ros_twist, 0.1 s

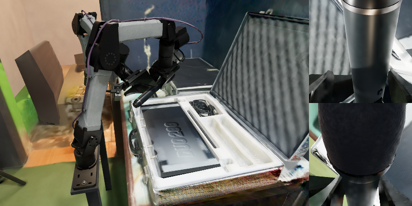R 306 -41 180, 5 40 -92, 65 -71 -27, 36. L 269 -68 174, 61 -57 -55, -13 61 -78, 58. Camera 123 -841 529, 18 86 -47, 98 -20 0

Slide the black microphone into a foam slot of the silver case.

right_twist: {linear: {x: 0.033, y: -0.060, z: 0.009}, angular: {x: 0.00, y: 0.00, z: 0.00}}
right_gripper: {position: 0.018}
left_twist: {linear: {x: -0.069, y: 0.117, z: 0.067}, angular: {x: -0.04, y: 0.05, z: 0.04}}
left_gripper: {position: 0.058}
